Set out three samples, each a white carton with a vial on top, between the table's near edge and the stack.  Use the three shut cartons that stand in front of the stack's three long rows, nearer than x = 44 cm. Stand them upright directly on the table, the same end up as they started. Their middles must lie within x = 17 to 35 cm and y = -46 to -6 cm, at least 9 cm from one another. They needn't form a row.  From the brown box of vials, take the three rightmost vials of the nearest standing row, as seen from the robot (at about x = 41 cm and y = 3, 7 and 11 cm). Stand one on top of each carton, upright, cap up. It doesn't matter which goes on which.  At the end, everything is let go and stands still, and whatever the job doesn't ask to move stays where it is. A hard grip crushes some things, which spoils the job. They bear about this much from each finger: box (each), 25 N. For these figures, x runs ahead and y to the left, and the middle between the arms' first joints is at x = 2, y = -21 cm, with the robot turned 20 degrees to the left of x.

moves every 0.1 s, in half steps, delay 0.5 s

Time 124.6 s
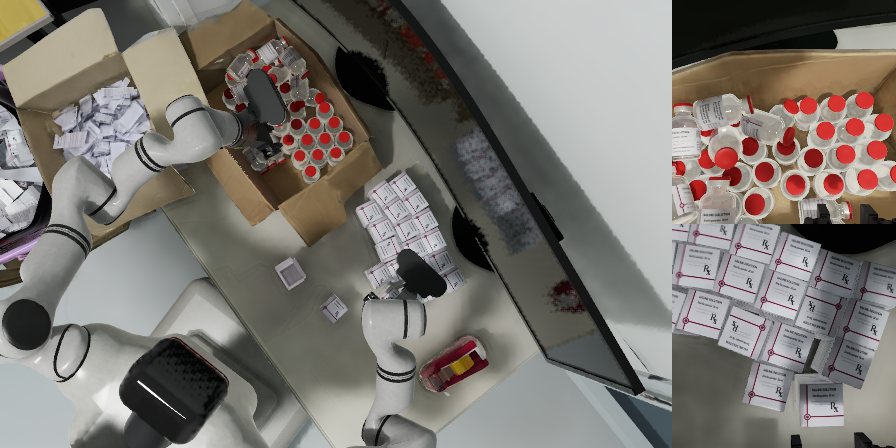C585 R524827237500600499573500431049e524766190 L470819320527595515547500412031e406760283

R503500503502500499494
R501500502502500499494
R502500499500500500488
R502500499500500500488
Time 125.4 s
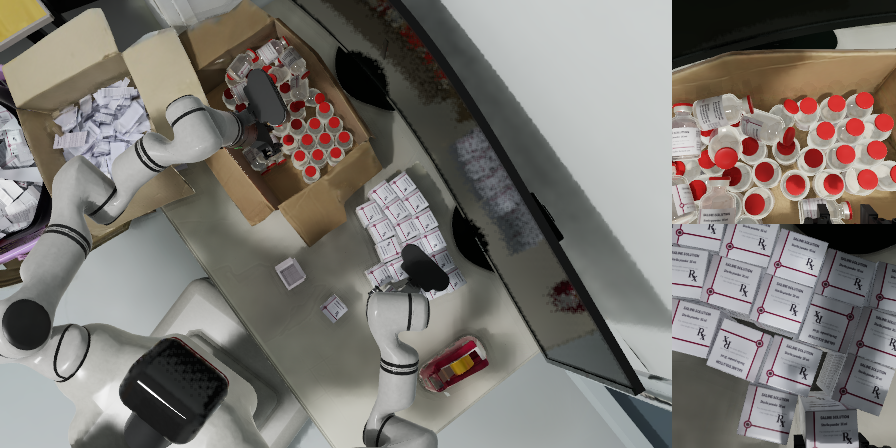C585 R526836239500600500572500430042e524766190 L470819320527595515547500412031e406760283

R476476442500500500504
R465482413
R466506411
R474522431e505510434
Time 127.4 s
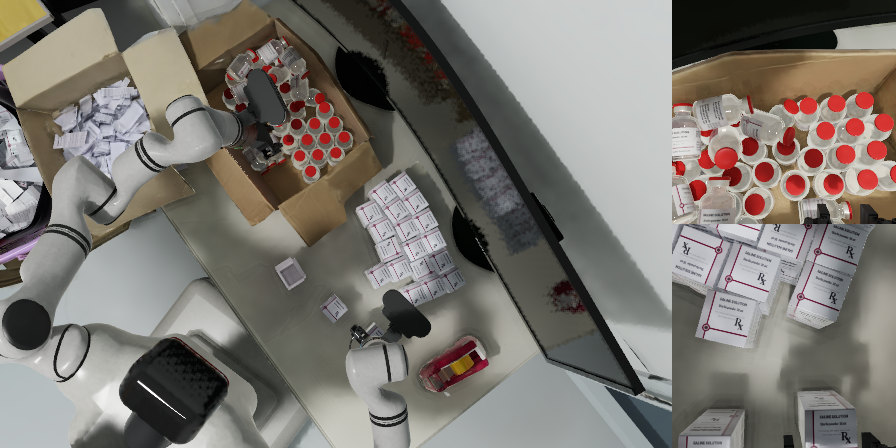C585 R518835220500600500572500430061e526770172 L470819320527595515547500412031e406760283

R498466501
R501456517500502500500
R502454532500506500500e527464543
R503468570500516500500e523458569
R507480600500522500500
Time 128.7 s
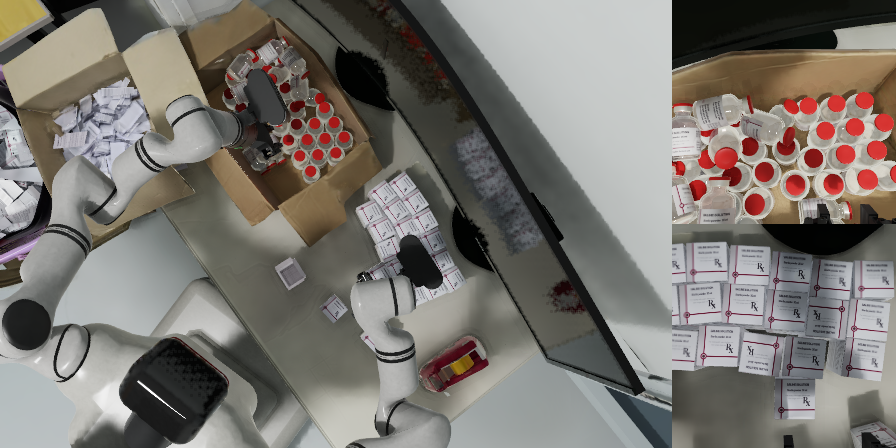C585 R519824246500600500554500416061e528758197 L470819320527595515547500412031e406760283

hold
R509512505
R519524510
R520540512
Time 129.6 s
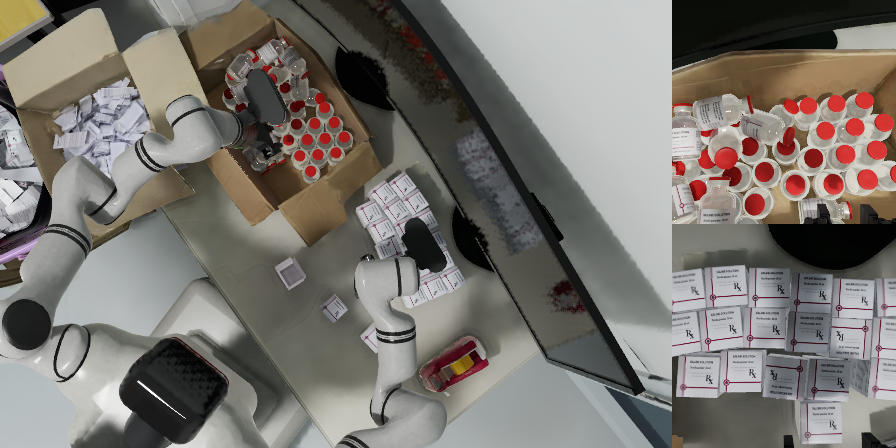C585 R521827253500600501552501415061e526756202 L470819320527595515547500412031e406760283

R502502499497500500494
R500502497497500500494
R498502501500498500488
R497502500500498500488
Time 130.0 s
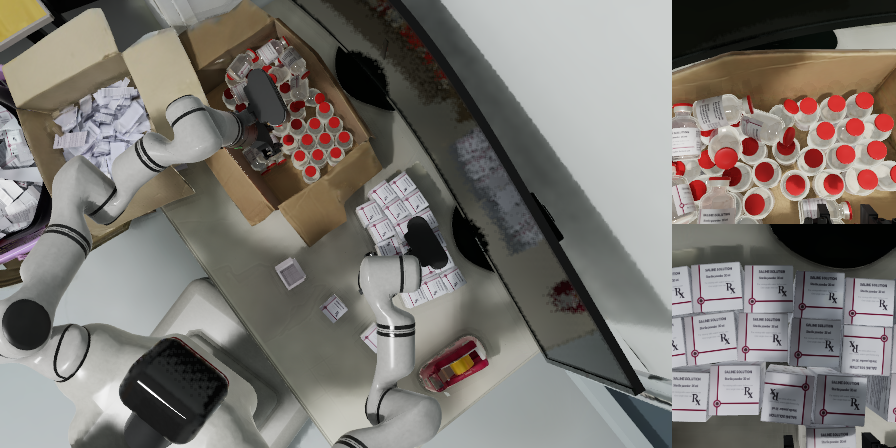C585 R523835254500600501552501414061e524757202 L470819320527595515547500412031e406760283

R499502498500500500488
R500500500500500500488
R502500499500500500488
R502500499500500500488
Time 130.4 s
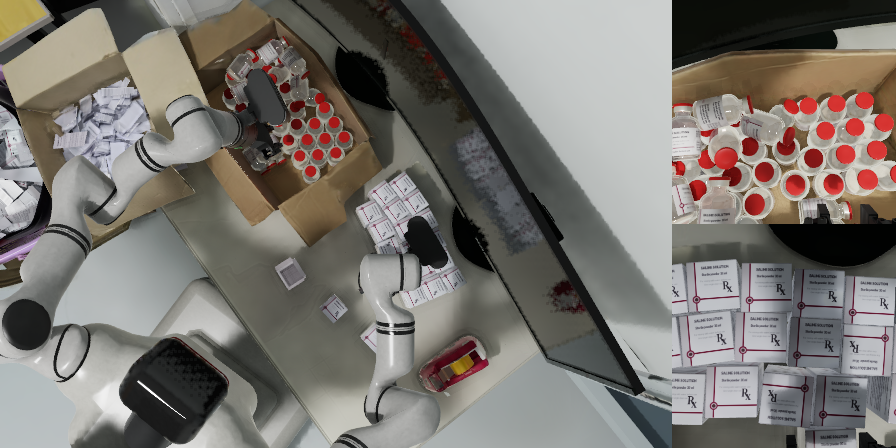C585 R523836254500600500552500414055e524757202 L470819320527595515547500412031e406760283

R502500499500500500494
R492486496500500500494
R485470494500500500494
R487442497500500500504
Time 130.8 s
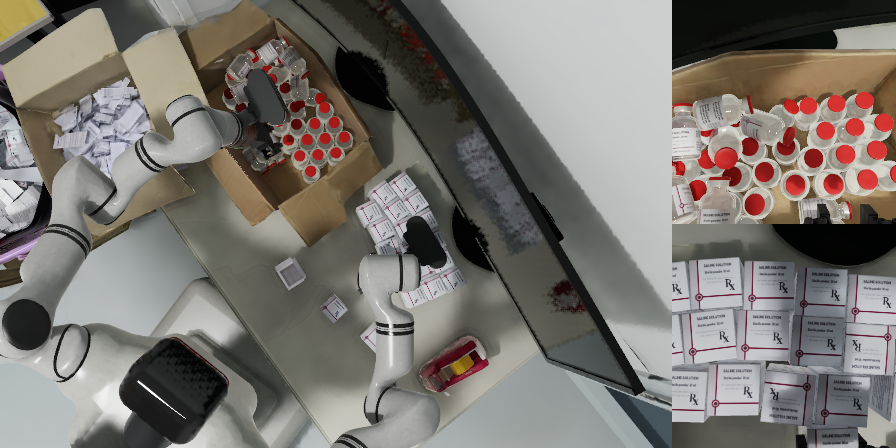C585 R522836254500600500552500415040e524758202 L470819320527595515547500412031e406760283

R492422499
R490414500
R486414496
R451446481
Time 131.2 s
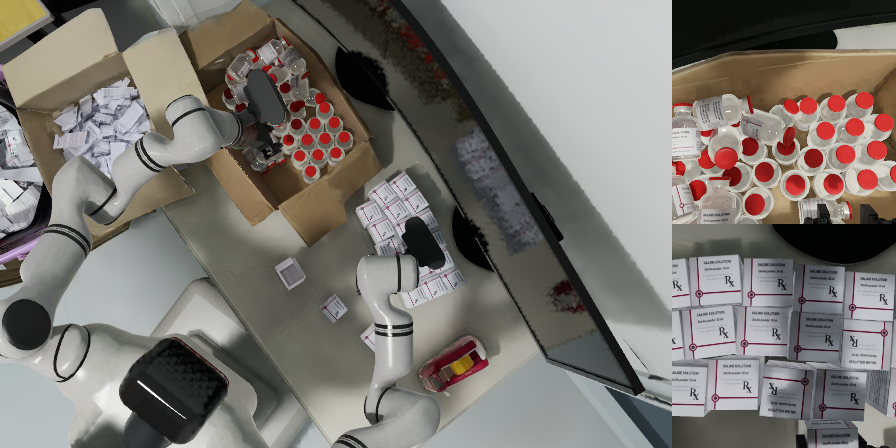C585 R522835253500600500552500415040e524758202 L470819320527595515547500412031e406760283

R418478466
R391500452
R384502450e474522506
R382502449e470516514
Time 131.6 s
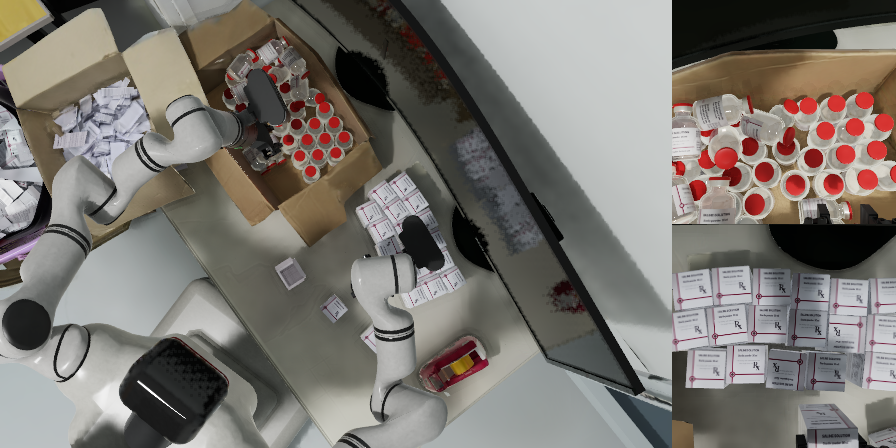C585 R519819252500600499552500414040e526754204 L470819320527595515547500412031e406760283

R386500451
R399506458
R413512465
R449548482e492512494
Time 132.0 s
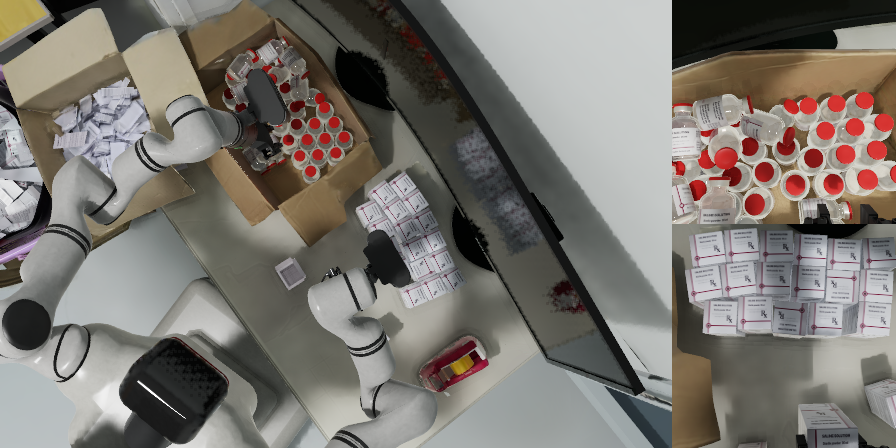C585 R502814245501600500551500414040e522756206 L470819320527595515547500412031e406760283

R477584493e520512474
R500588497
R501578502
R501550502
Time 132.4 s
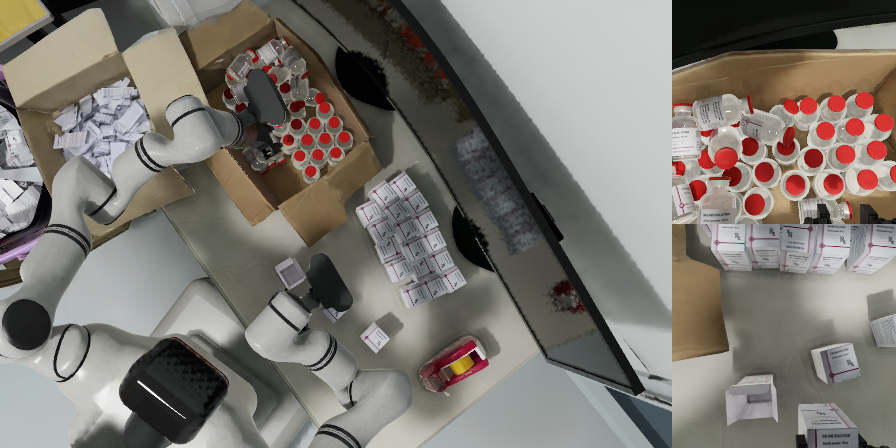C585 R480815235500600500551499414040e514761208 L470819320527595515547500412031e406760283

R497524500e518488500
R497510500e520478509
R504502502
R503500503500500500523
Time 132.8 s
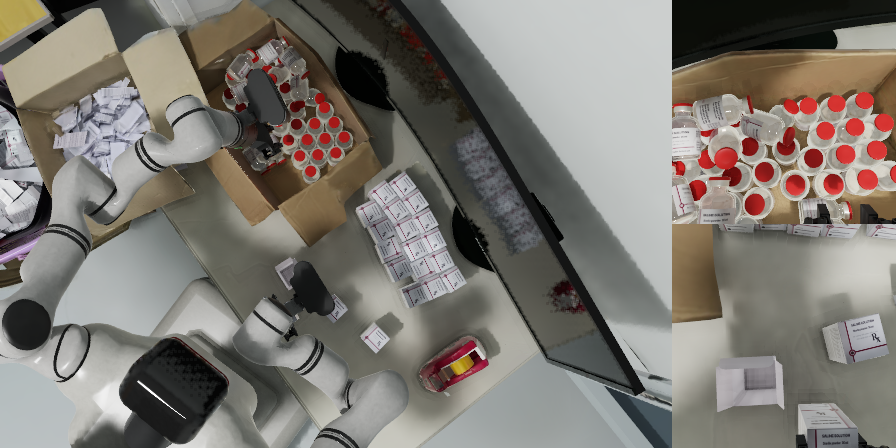C585 R475830234500600500553499415040e514764205 L470819320527595515547500412031e406760283

R500500500500500500523
R500500500500500500515
Re509488505
Re509488505
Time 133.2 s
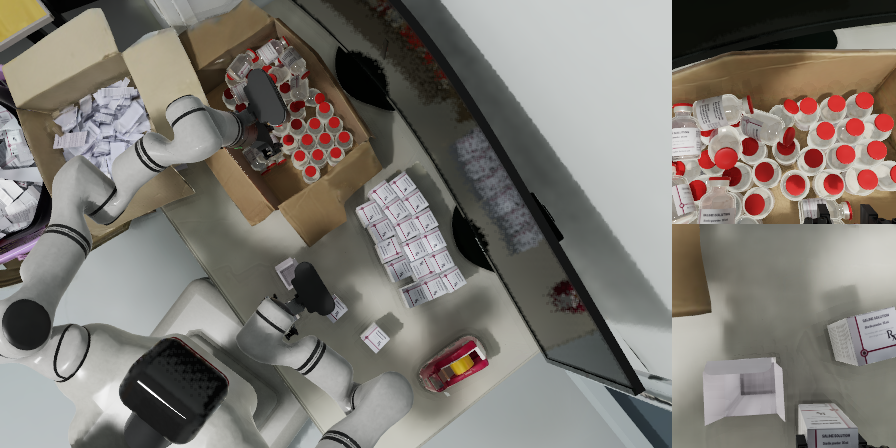C585 R475836233500600500552500415040e516764203 L470819320527595515547500412031e406760283

hold
hold
hold
R500482500 L507514502
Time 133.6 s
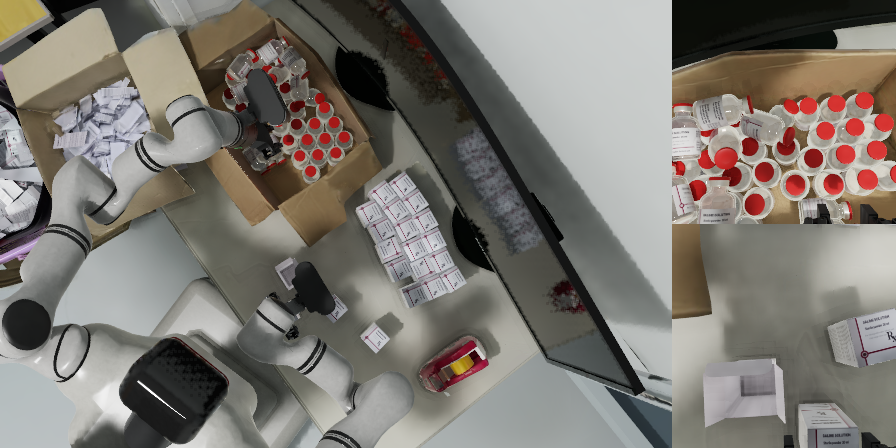C585 R475836234500600500552500415061e516763204 L470819320527595515547500412031e406760283

R498464501 L514526504
R516452495502496499500 L522544505
R534448485503494497500 L532556508
R571456470505488493500 L525550505
R598466459506482492500e582458446 L518536503
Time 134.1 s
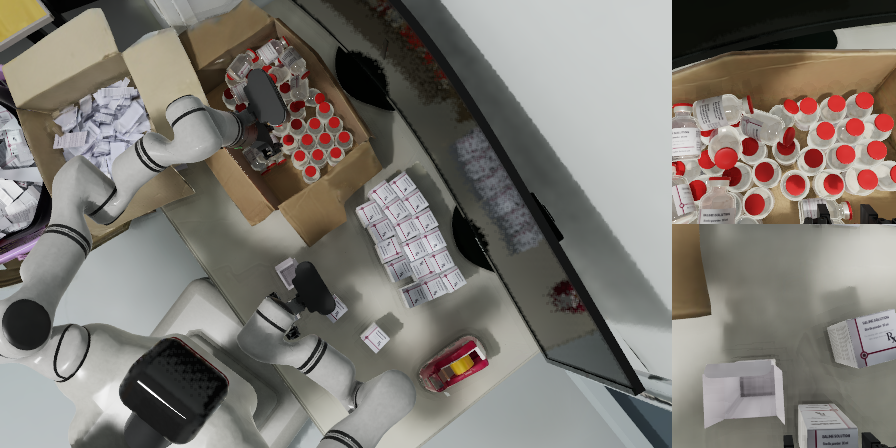C585 R475836234500600500552500415062e517762204 L470819320527595515547500412031e406760283

R613470452506484492500e590452424 L511526504
R616468452508484491500 L507520502
R615468451507486489500 L504510502
R613468449505486491500 L503504500
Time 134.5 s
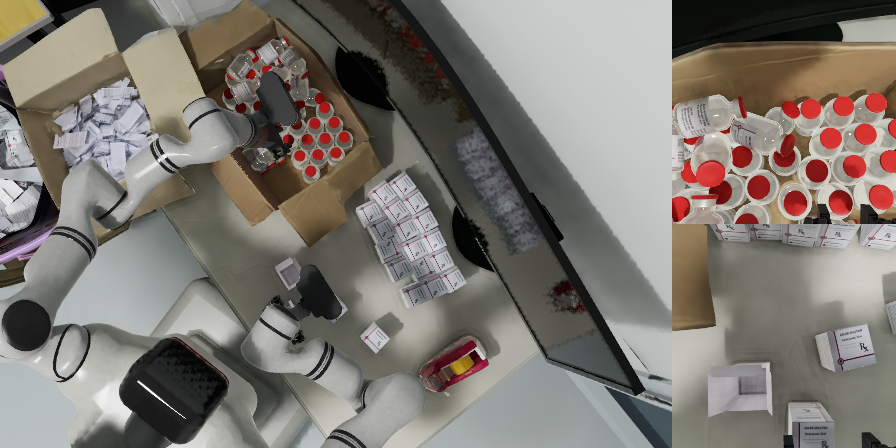C585 R480825232501600502556501417062e522758203 L474829322527595514547500412031e409761281

R612468450506484492500 L503502500500500500491
R614470446506486492500 L500500500500500500491
R612470445505488491500 L500500500500500500482
R611470443505488491500e482446357 L500500500500500500484
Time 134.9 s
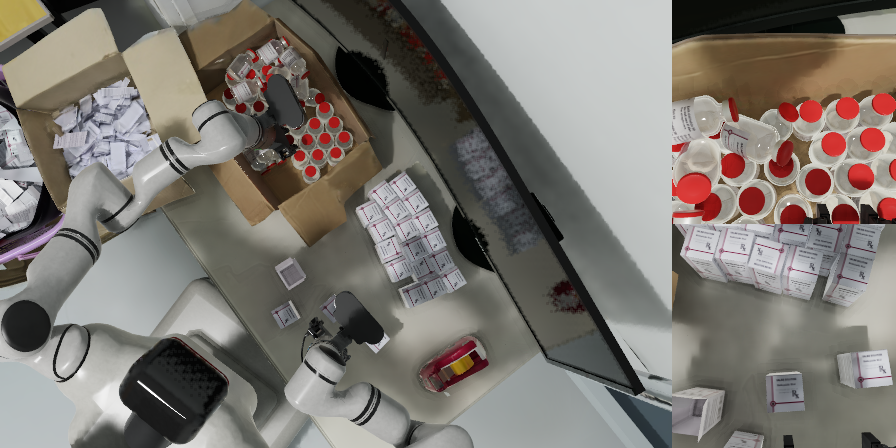C585 R499819224505600508567503425062e537750190 L476834323527595515547500412031e411762280

R605470445505486493500e465452371 L500500500500500500486
R601474444503488495500 L500500500500500500491
R571482458503494497500 L500500500500500500491
R543488470502498499500 L500500500500500500491
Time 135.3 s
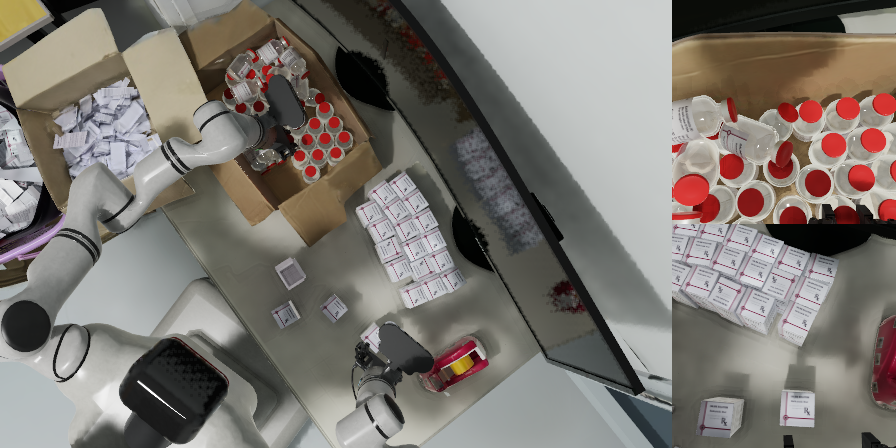C585 R521812215509599515577503436062e546739163 L477835323527595514547500412023e412762280

R516494487
R505498496
hold
hold
